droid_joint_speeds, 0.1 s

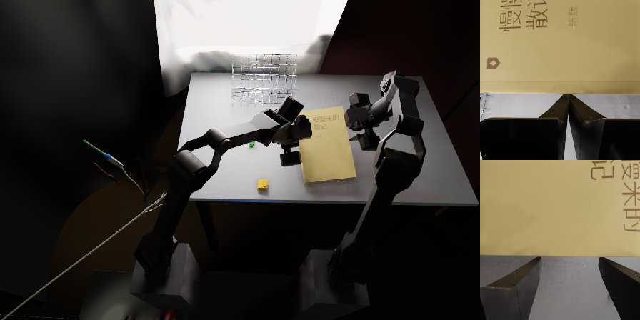R joints -17 121 105 -67 -21 -116, 436 -321 94, 21 31 -93, 95 14 26, 54. L joints -43 125 95 -20 2 44, 413 -139 71, 45 -47 -76, -89 -16 -43, 0. Camera -195 11 852, 55 3 -83, 5 -100 0

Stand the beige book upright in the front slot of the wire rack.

[0.06, -0.36, -0.36, 0.37, 0.01, 0.14, 0.37, 0.02, -0.15, -0.22, 0.31, -0.07, 0.16, 1.00]
